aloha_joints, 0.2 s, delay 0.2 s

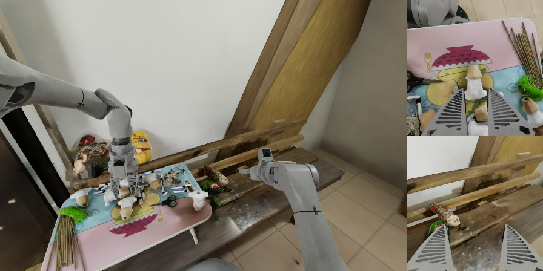R joints -65 1 0 -114 0 -69 -1, 508 -227 65, 76 0 -65, -1 -100 -1, 119. L joints -37 39 143 -68 2 -52 -55, 346 348 90, -14 13 -98, -28 95 17, 50. Base. Camera -120 23 639, 86 0 -50, 0 -100 0
[-0.654, 0.675, 2.488, -1.185, 0.037, -0.900, -0.966, 0.42, -1.140, 0.020, 0.000, -1.991, -0.002, -1.213, -0.016, 0.99, 0.000, 0.000, 0.000]

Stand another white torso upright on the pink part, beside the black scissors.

[-0.555, 0.608, 2.475, -0.984, -0.053, -1.015, -1.001, 0.43, -1.140, 0.020, 0.000, -1.991, -0.002, -1.213, -0.016, 0.99, 0.000, 0.000, -0.001]
